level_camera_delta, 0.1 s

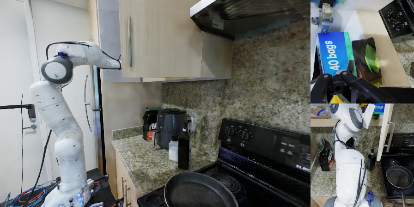R 133 -129 817, 85 49 -18, -48 87 10, 88. Camera 539, 0 13 99, 100 1 0

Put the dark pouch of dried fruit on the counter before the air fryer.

R501501499500500499501
